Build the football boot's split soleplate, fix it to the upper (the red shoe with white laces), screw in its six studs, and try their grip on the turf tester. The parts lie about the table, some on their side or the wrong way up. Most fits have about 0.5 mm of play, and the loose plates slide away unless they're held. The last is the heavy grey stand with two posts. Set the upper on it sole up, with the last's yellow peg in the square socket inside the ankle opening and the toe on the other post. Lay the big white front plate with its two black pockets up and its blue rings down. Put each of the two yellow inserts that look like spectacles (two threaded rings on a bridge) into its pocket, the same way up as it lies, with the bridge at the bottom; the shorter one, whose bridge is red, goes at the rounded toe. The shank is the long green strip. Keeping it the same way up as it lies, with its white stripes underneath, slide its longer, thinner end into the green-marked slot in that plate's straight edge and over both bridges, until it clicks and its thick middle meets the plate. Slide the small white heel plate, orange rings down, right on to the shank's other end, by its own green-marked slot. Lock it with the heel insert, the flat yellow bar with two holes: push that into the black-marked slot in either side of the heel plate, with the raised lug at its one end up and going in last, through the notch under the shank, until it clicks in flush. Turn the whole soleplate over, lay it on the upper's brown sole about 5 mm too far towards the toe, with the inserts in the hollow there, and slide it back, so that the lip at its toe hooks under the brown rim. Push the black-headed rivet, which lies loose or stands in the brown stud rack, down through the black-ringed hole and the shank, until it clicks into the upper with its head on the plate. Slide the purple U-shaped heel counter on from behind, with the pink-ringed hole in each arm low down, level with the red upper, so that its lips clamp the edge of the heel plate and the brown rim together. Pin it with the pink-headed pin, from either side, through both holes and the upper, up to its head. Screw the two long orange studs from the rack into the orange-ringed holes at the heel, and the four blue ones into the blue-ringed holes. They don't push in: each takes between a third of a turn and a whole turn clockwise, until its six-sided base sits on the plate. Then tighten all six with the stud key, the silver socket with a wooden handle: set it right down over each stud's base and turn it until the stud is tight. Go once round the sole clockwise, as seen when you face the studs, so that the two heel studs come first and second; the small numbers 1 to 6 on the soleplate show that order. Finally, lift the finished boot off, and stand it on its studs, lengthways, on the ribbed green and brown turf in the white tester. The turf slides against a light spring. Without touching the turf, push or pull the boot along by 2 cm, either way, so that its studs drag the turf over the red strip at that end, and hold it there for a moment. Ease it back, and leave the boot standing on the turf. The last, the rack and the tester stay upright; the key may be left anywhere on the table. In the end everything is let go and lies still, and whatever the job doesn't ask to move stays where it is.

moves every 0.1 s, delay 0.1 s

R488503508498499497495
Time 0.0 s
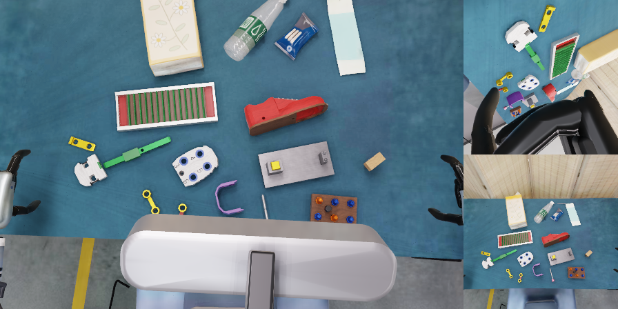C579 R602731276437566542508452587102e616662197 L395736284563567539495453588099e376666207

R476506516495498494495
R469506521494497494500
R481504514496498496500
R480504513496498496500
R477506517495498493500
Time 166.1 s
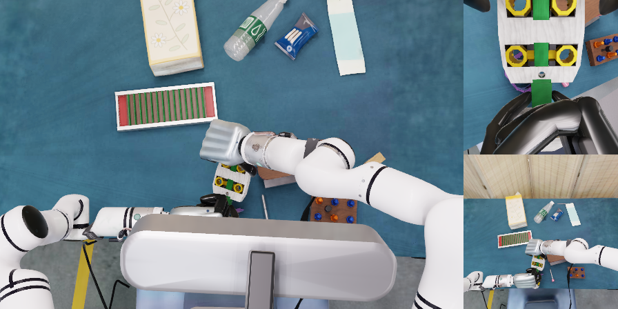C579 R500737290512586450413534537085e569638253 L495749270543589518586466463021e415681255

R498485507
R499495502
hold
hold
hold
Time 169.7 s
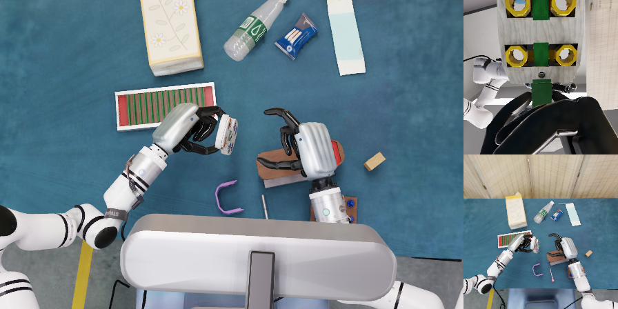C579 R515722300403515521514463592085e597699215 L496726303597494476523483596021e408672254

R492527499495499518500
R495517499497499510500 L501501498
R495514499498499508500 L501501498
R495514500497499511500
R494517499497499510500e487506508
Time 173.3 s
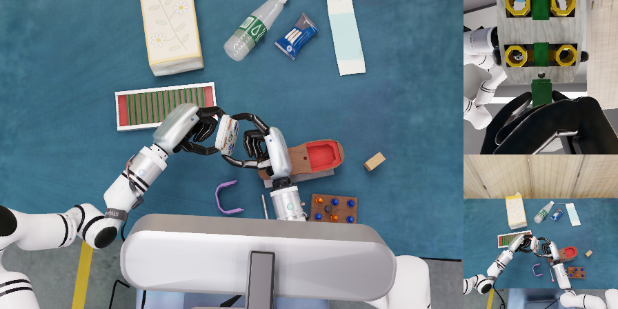C579 R498738304406472520525484595075e575710226 L496726303597493475523483596021e408673254

R501500501500500500484
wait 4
L500500500500499500514
L499500500
L498500501500500500521
L498500501500500501512
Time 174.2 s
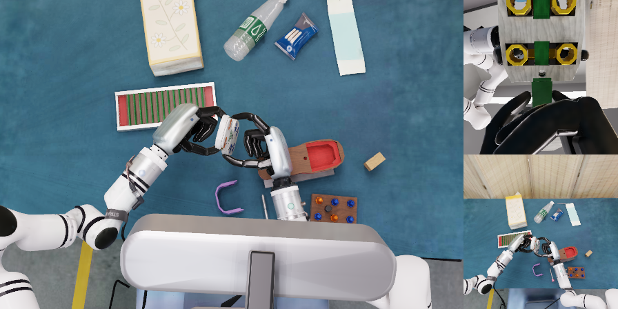C579 R499738304406472520525484595075e575710226 L496726303597493476522483596026e408673254

L498501500500500501507
hold
L491501501
L484502503
L481503505
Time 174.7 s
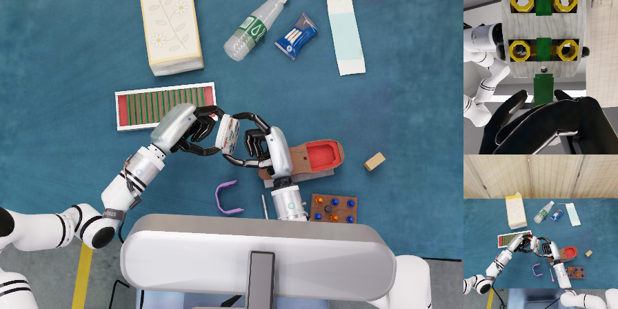C579 R499738304406472520525484595075e575710226 L494726303597492476523483596032e407672254

L489502503
L491502502
L491501502
L490502502
L492501502
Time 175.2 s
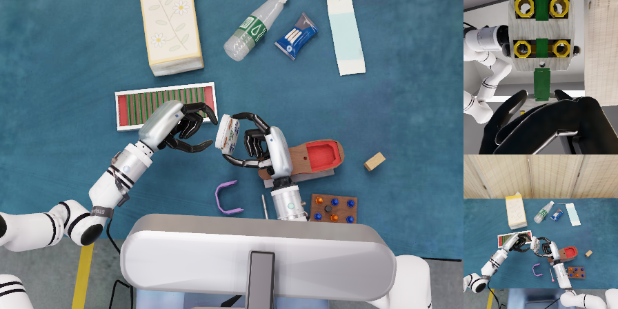C579 R499738304406472520525484595075e575710226 L489726305597492476523483596032e405671253

L492501502
L492501502
L492501502
L494501501
L497501501
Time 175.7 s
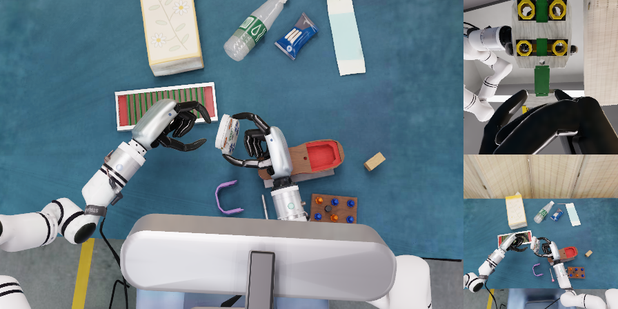C579 R499738304406472520525484595075e575710226 L485727306597493476523483596032e404670252

hold
hold
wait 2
R506497499500500495490 L485501496502498505500
R512494499499499489490 L471503492503495509500
R518494500498498487490 L463503491503493509500
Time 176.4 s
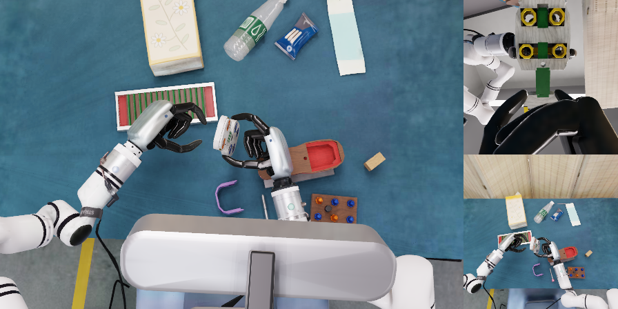C579 R498737303405475520524484596075e576709226 L483727305597496476523482596032e402670251

R514497501498499492490 L477501494502495505500
R513498501499499492490 L476501494502495505500
R514498499499499489490 L470502492503494508500
R517496500498499487490 L463503491503493510500
R511499500498499492490e512483508 L477501494502496505500
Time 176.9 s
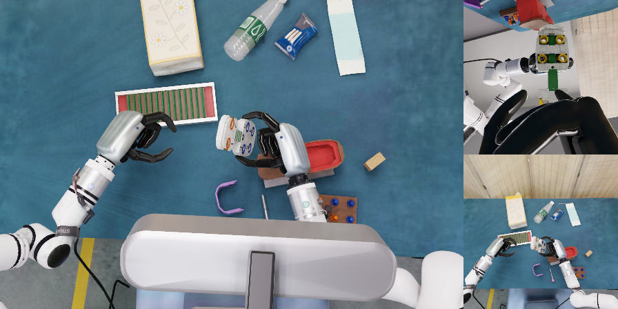C579 R505734303402493517518481597075e587701228 L468729302598511486516479596032e395665246

R512499501499499493490e510482508 L476501494502496505500
R513500499499498489490 L470502491504494508500
R517498500499498487490 L463503490504493510500
R511499500498499491490 L477502494502496505500
R511500499498499491490 L477501494502496505500
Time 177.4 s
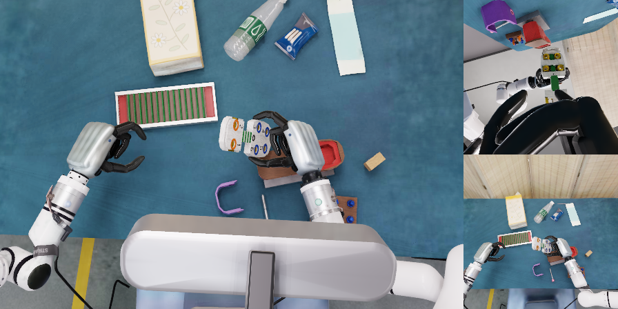C579 R511733302402512515512481598075e594691231 L453730298597526497510475596032e389662240

R513500499499498489490 L471502491503494508500
R516499500499498487490 L464503490503493510500
R510501500499499492490 L478502494502496506500
R510500500499499492490 L477501494503496506500
R514501499498499489490 L471502491504494508500
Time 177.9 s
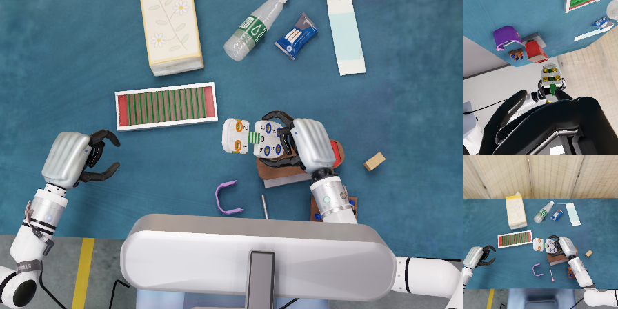C579 R517733301405530511506483598075e598681234 L439731295592538507505471595032e385660234

R516499499498499487490 L463504490504493509500
R511500500499499492490 L478502493502496505500
R511500500499499492490 L476502494502496506500
R514503499498498488490 L470502492503494509500
R516501500498498487490 L463504490504493510500
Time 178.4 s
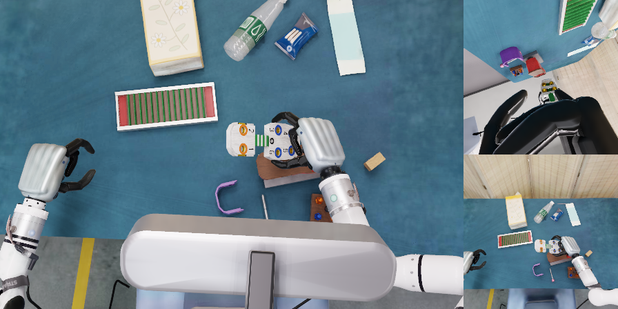C579 R522733300412546508501485599075e600672236 L425733291585549517501465594032e382661229

R511501500499499492490 L477502494503495505500
R511501499499499492490 L477502493502496506500
R514503498499498488490 L472503491503495508500
R516502500499498486490 L463504490504493510500
R511501500499499492490 L478503494503495506500
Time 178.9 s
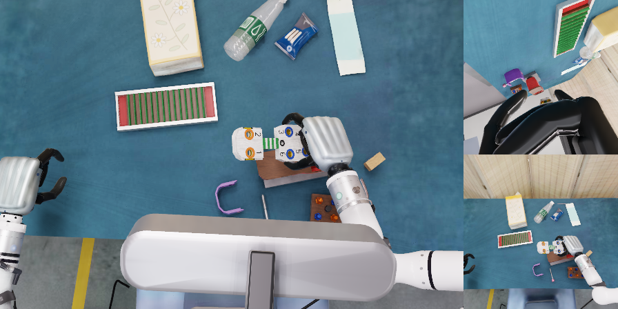C579 R528734299422562503495488599075e599662239 L410734288575559529497459591032e380662223

R511501501499500492490 L479502493502496506500
R514505499498499488490 L471503492503495508500
R516504499499498487490 L464504490504493510500
R512502500499499492490 L478503493502495506500
R515507500499499489490 L492501497
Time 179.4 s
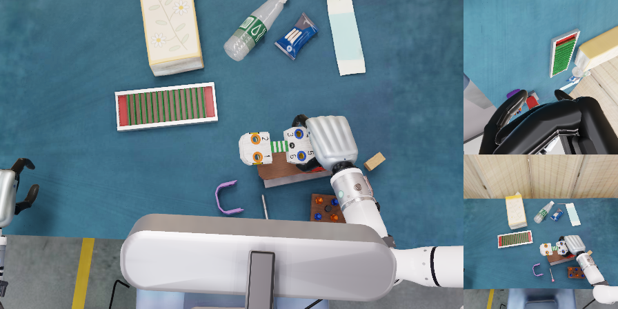C579 R534735298434575500490492599075e597655241 L396735284564567538495454588032e378665218

R520513499498498482490
R522520498498498482490
R518520499498498485490
R516521499498499488490
R508511500499499493490
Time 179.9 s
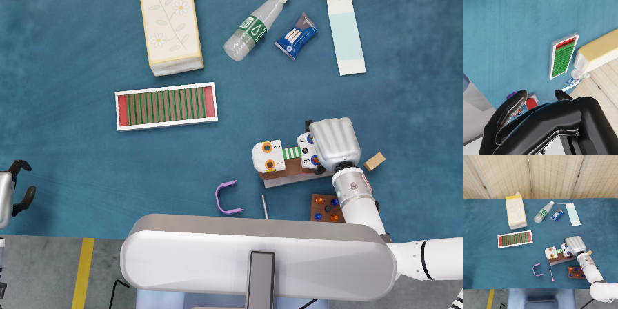C579 R542743297455589494485499599075e592653245 L395736284563567539495453588032e378665217

R506510500499500496490
R505511501500500496490
R506512499500500496490
R505510500500500497490
R504508501
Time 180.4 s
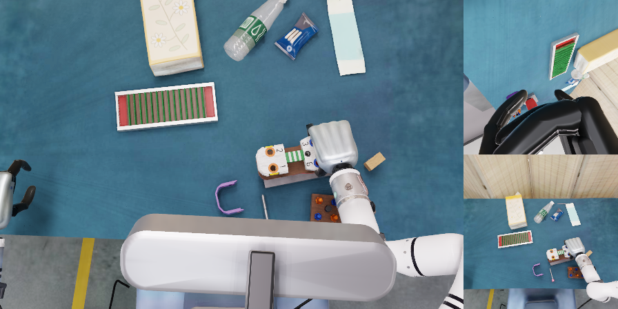C579 R544749297462592493484501599075e590656247 L395736284563567539495453588032e378665217

R505507500500500497490
R504507500500499497490
R504507501
R503506500500500498490
R503504500
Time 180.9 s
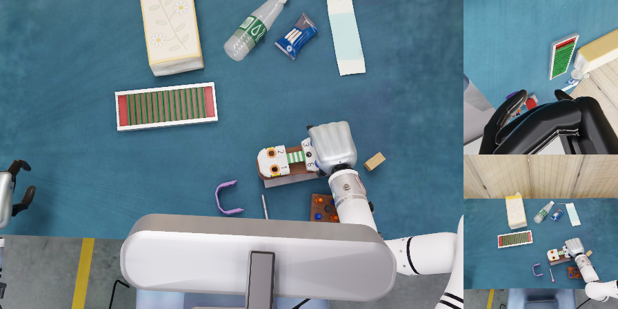C579 R546752297465593493484501599075e589658248 L395736284563567539495453588032e378665217

R502501501
R503500501
R502500500
R502500500
R502500500
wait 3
R501504501
R501507501500500501490
R500507500
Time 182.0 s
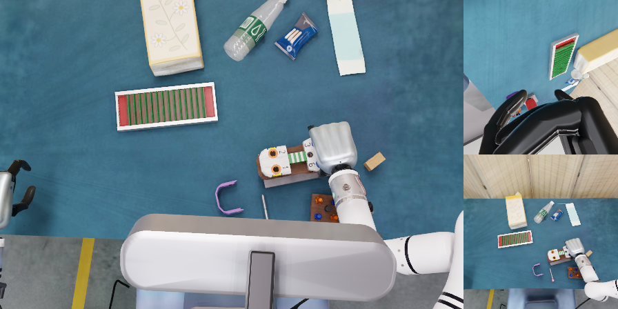C579 R547753297466594493484501599075e589659248 L395736284563567539495453588032e378665217

R499507499
R498507499
R498508498
R499508499
R499506499
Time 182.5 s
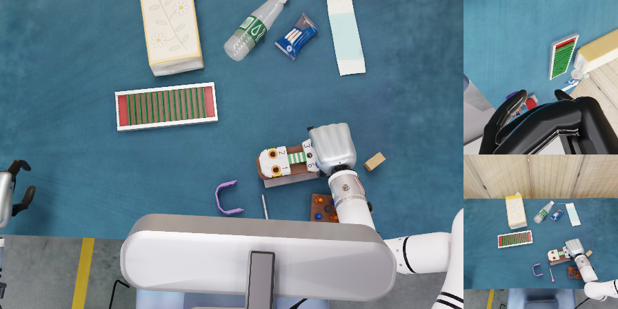C579 R547756298465594493484501599075e589662248 L395736284563567539495453588032e378665217

R499504497
R500504496
R500504496
R500504497
R500504497
R500504497
R500504497
R500504497
R500504497
R500504497
R500504497
R500504497
R500499497
R500495497
R500491498
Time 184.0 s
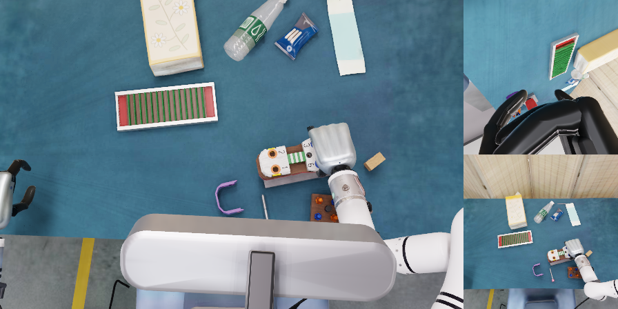C579 R547756298465593494484501599075e589663248 L395736284563567539495453588032e378665217

R500486503
R499491504502499501490
R499498505504498502490
R500500504503498501490
hold
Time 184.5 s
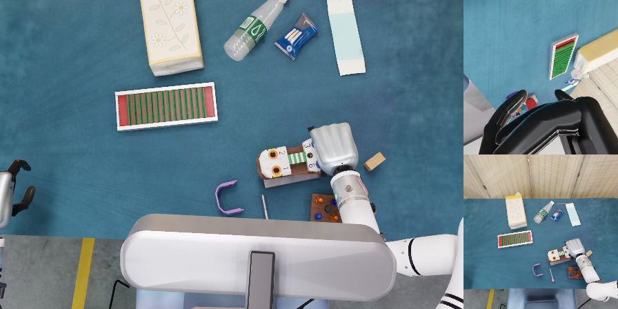C579 R547754297464593493483500599075e590660247 L395735284563567539495453588033e378665217

R499497503
R499497503
R499497503
R500497503
R500498502
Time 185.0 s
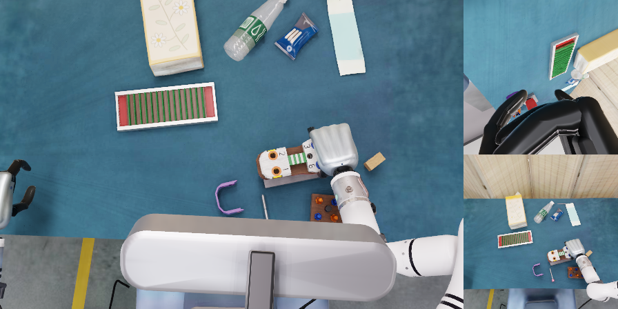C579 R547754297464593493482500598075e591661246 L395735284563567539495453588033e378665217

hold
hold
hold
R499501499499501500490
R498503498498503500490
R498506497
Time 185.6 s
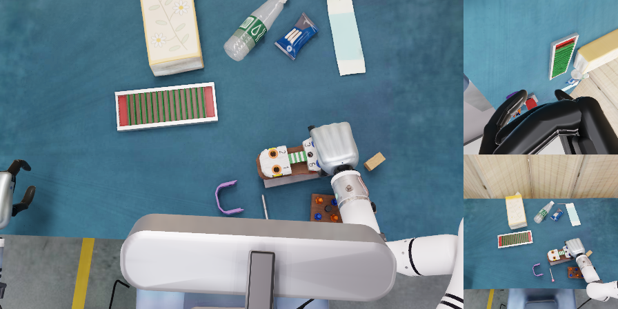C579 R547754297464593494483500599075e590661247 L395735284563567539495453588033e378665217

R498507497
R500508499
R501509499
R501506498
R501505496
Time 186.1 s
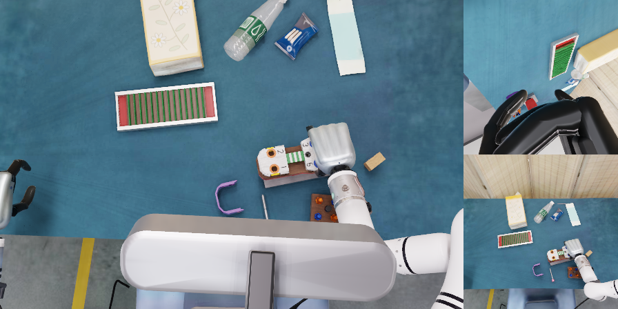C579 R546756298464593495484499599075e589663247 L395735284563567539495453588033e378665217

R501505496
R501505496
R501504496
R501504495
R501504496
R501504496
R501504496
R501504496
R501503496
R501503496
R501504496
R501504497
R501503497
R501503496
R501499496
R501495496
R501491498
R500485504
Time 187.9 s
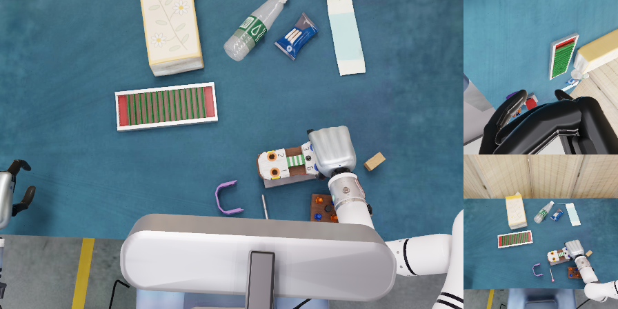C579 R546756296463593492485502599075e589663247 L395735284563567539495453588033e378665217

R499491504502499501490
R498496507504498502490
R499498505503499501490
R499497503
R498495504
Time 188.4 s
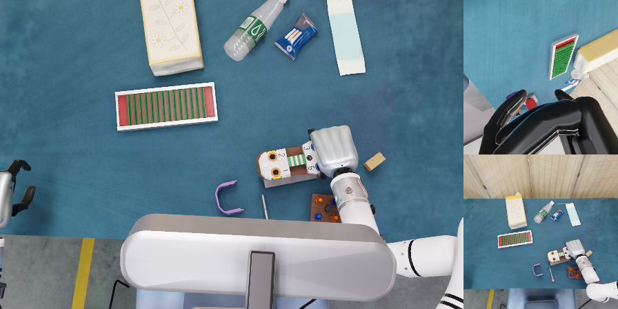C579 R546755296462592493484501599075e591661246 L395735284563567539495453588033e378665217

R498495505
R498495505
R499496504
R500497503
R500498502
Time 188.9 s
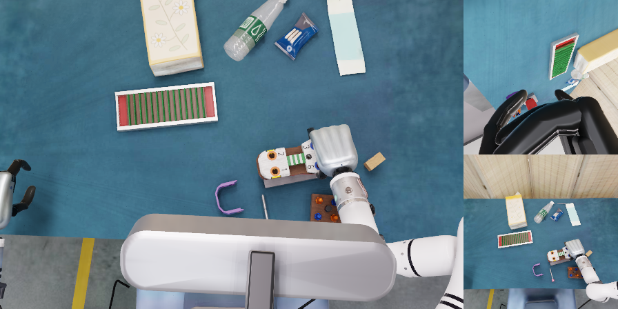C579 R546754296462592493484500599075e590661247 L395735284563567539495453588033e378665217

R500498502
hold
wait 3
R501502499
R501504498498501501490
R501506497
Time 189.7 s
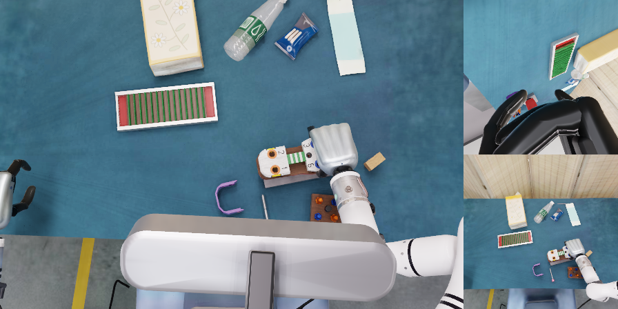C579 R546754297462592494484500599075e590661247 L395735284563567539495453588033e378665217

R500507498
R499508499
R498509498
R498507497
R499506495
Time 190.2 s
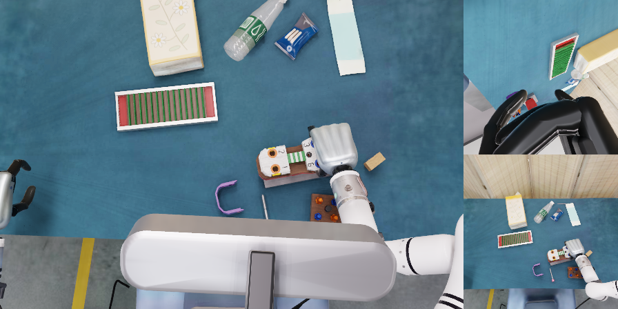C579 R546756298462592494484500599075e590663246 L395735284563567539495453588033e378665217

R499505495
R499505495
R499505495
R499505495
R499505495
R499505495
R499504495
R499504495
R499505495
R499505495
R499504495
R499500495
R499495495
R499492496
R500488501
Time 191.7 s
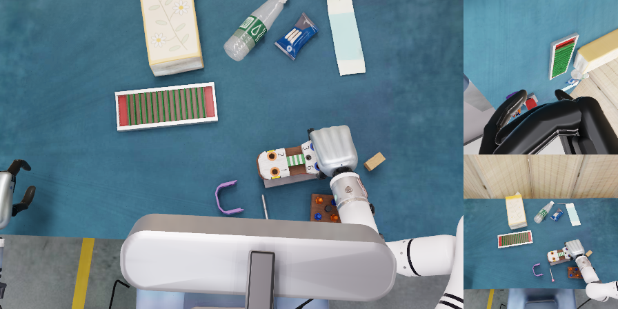C579 R546756296461592492484502599075e591662246 L395735284563567539495453588033e378665217

R500493503502500501490
R501500503503499502490
R501502501
hold
hold
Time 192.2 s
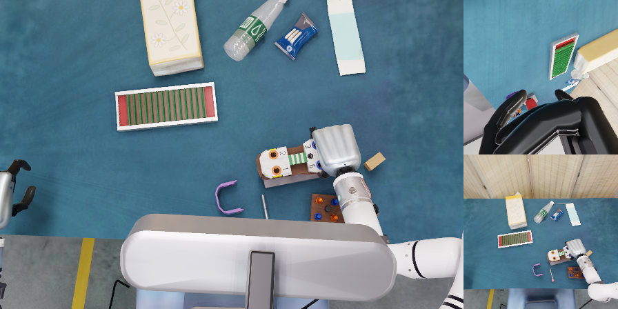C579 R547754297460592494484499599075e592661245 L395735284563567539495453588033e378665217

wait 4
R500501500499501500490
R500502499498502499490
R500504500
R499506500
R501507501
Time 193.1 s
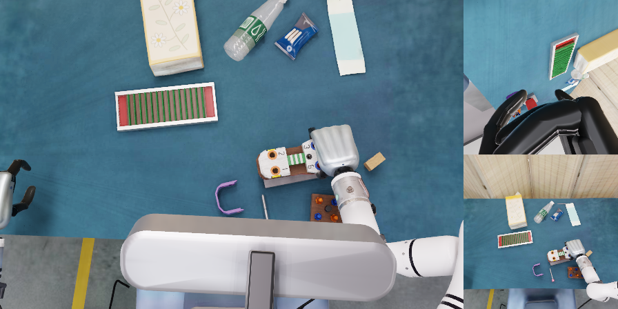C579 R546755296460592493485501599075e591662246 L395735284563567539495453588033e378665217

R501507500
R502506499
R502505497
R502504497
R502504497
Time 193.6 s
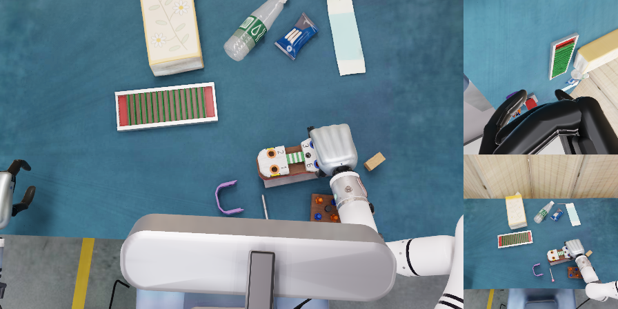C579 R546756297460592495485499599075e591663246 L395735284563567539495453588033e378665217

R502504497
R502504497
R502504497
R502504497
R502504497
R502504497
R502504497
R502504497
R502504497
R502499497
R502495497
R502491498
R501486503
R500492504501500501490
R499499504502499501490
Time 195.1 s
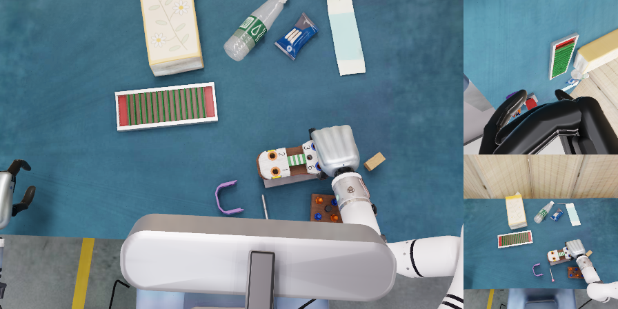C579 R546754296460591493485501599075e591660246 L395735284563567539495453588033e378665217

R500502502
hold
R500498502
R500498502
R501498502
R501498502
R500499502
R500499501
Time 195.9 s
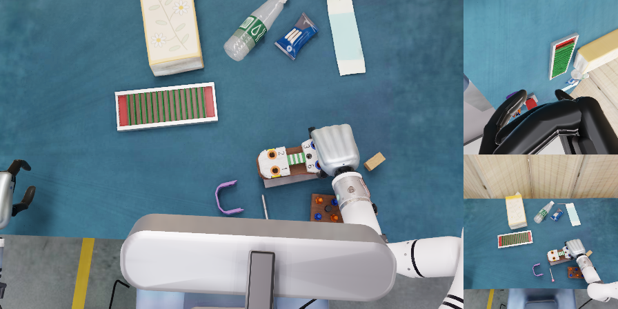C579 R546754296460591494484500599075e592661246 L395735284563567539495453588033e378665217

hold
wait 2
R500501499499500501490
R501503497498501501490
R502505498
R501507499
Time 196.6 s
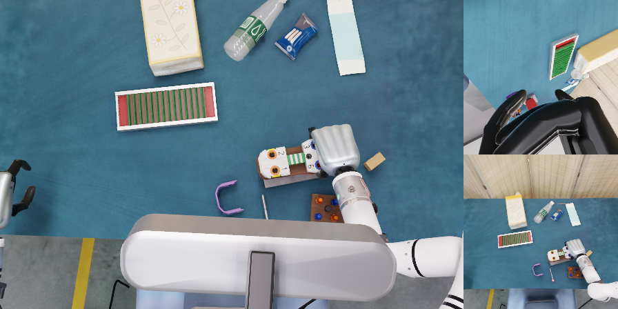C579 R546754296459591493485501599075e592661246 L395735284563567539495453588033e378665217

R500509498
R499509497
R500506498
R500505497
R500505496
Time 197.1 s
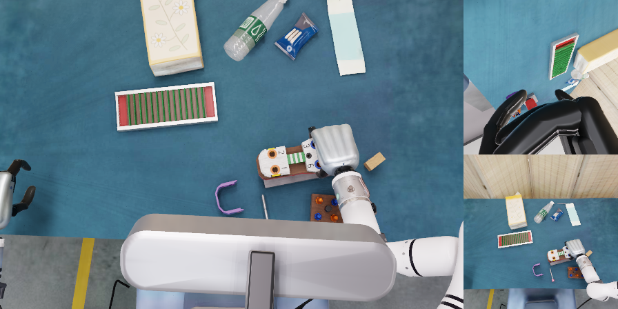C579 R546756297459591494485500599075e591663246 L395735284563567539495453588033e378665217

R500505496
R500504496
R500504496
R500504496
R500504496
R500504496
R500504496
R500504496
R500504496
R500504496
R500499496
R500495496
R500491497
R500486502
R500492504502500501490
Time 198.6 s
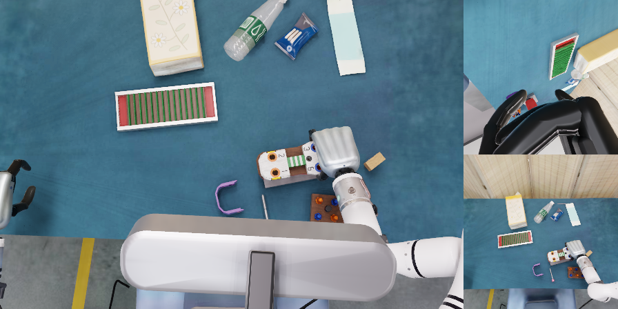C579 R546755295459591492485502599075e592661245 L395735284563567539495453588034e378665217

R500497507504499502490
R500500505503499501490
R499499502
R499497503
R499496503
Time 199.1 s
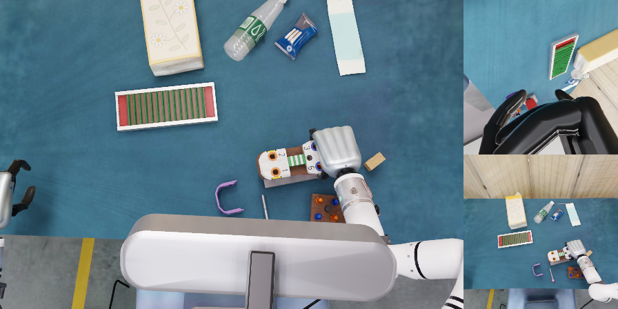C579 R546755296457590493485500599075e593661245 L395735284563567539495453588034e378665217

R500496503
R500496503
R500497503
R500498503
R500498502
hold
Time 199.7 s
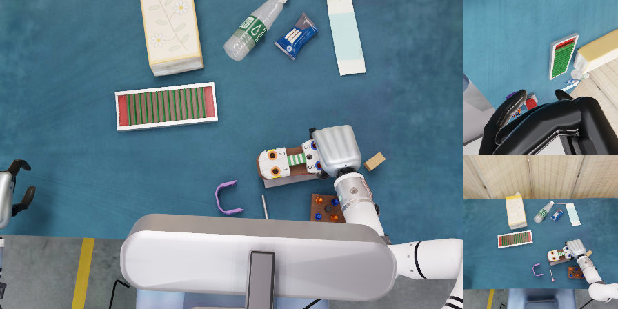C579 R546754296457590494485499599075e593661245 L395735284563567539495453588034e378665217

hold
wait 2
R500501501499501500490
R499503501497502500490
R500506500
R500507500
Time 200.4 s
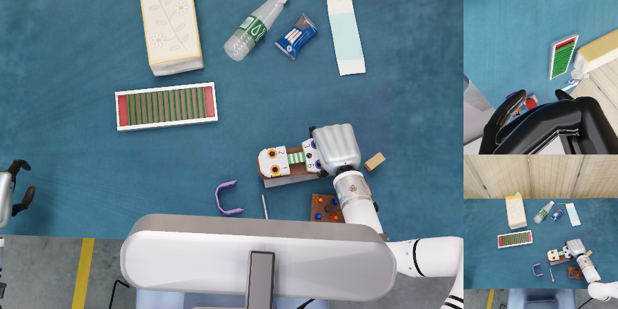C579 R546754297457590493486501599075e592661245 L395735284563567539495453588034e378665217

R500509499
R499509497
R500506497
R500506496
R500505496
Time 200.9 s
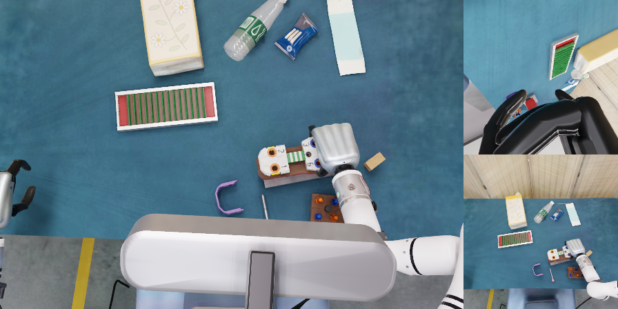C579 R546756298458590494486500599075e592663246 L395735284563567539495453588034e378665217

R500505496
R500505496
R500505496
R500505496
R500504496
R500504496
R500504495
R500504495
R500504496
R500504496
R500500496
R500495496
R500491497
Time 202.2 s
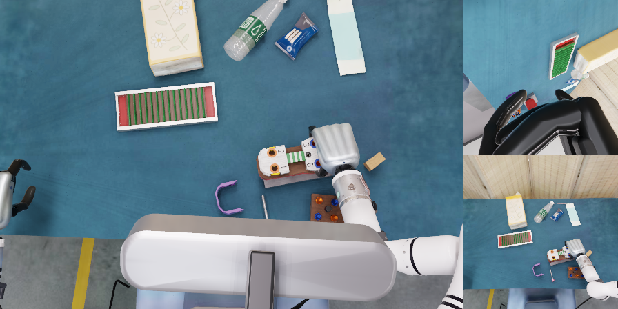C579 R546756297457590493486501599075e592662245 L395735284563567539495453588034e378665217

R500487501
R500491503502500501490
R500498504503499502490
R500500503
R500498502
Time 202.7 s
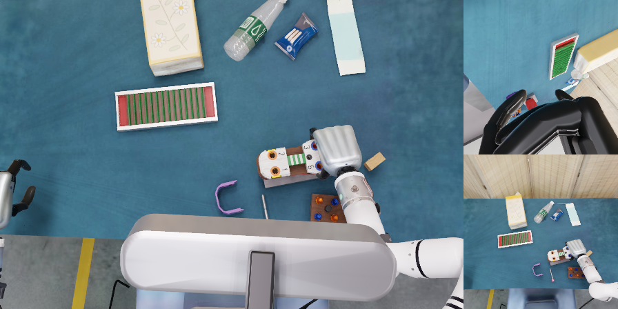C579 R546754296456589492486502599075e593660245 L395735284563567539495453588034e378665217

R499496503
R499496503
R500496504
R500497504
R500497503
R500498502
R500498502
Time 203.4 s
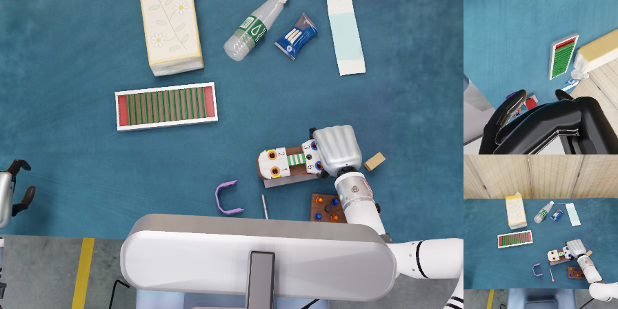C579 R546754296456589493485501599075e593660244 L395735284563567539495453588034e378665217

hold
hold
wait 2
R501502500499501499490
R502503499498502499490
R500505499
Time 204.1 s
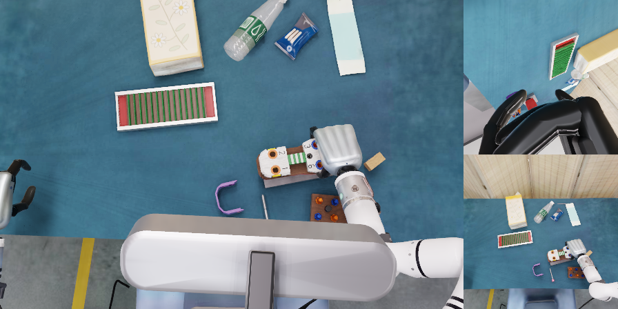C579 R547754296456590493486501599075e593660245 L395735284563567539495453588034e378665217

R499507499
R499508499
R499509498
R499507497
R499505496
